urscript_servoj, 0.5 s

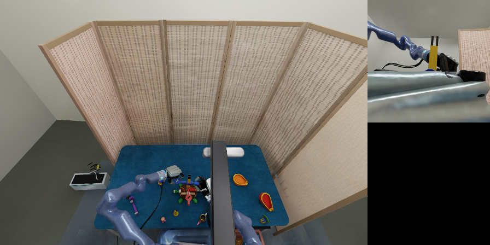R joints 54 -127 -15 -42 129 -83 -89, 424 8 187, -12 72 68, 99 7 10, 26, tips -34 82 130, -31 132 131, -28 83 92, -42 84 79, -72 97 93. L joints -57 -60 -23 -87 -38 -20 -245, 420 150 218, -41 -21 -89, 65 -75 -12, 38, tips 17 80 124, 15 138 128, 15 85 84, 29 85 71, 58 99 87. Camera -56 73 1302, 70 4 -72, 5 -100 0
servoj([0.9342, -2.2085, -0.2580, -0.7297, 2.2542, -1.4412, -1.5603]) # right
rq_move(181) # right
set_thumb([-0.034, 0.082, 0.130]) # right
set_index([-0.031, 0.132, 0.131]) # right
set_middle([-0.028, 0.083, 0.092]) # right
set_ring([-0.042, 0.084, 0.079]) # right
set_little([-0.072, 0.097, 0.093]) # right
servoj([-1.0021, -1.0417, -0.4057, -1.5106, -0.6622, -0.3514, -4.2709]) # left
rq_move(151) # left
set_thumb([0.017, 0.080, 0.124]) # left
set_index([0.015, 0.138, 0.128]) # left
set_middle([0.015, 0.085, 0.084]) # left
set_ring([0.029, 0.085, 0.071]) # left
set_little([0.058, 0.099, 0.087]) # left

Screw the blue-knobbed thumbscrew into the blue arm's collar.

servoj([0.9417, -2.2106, -0.2513, -0.7251, 2.2551, -1.4327, -1.5531]) # right
rq_move(255) # right
set_thumb([-0.033, 0.085, 0.129]) # right
set_index([-0.031, 0.129, 0.131]) # right
rq_move(255) # left
set_thumb([0.017, 0.079, 0.125]) # left
set_index([0.015, 0.137, 0.128]) # left
